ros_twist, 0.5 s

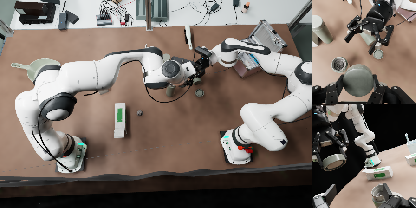R 374 -205 230, -53 85 -4, 79 48 -39, 90. L 291 -172 292, 32 -29 -90, -43 -89 13, 60. Camera -217 7 1226, 38 -2 -93, -5 -100 1

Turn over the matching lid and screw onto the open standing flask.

right_twist: {linear: {x: 0.032, y: 0.013, z: -0.171}, angular: {x: -0.14, y: -0.86, z: -0.11}}
right_gripper: {position: 0.090}
left_twist: {linear: {x: 0.091, y: 0.069, z: -0.132}, angular: {x: 0.34, y: 0.71, z: 1.06}}
left_gripper: {position: 0.020}
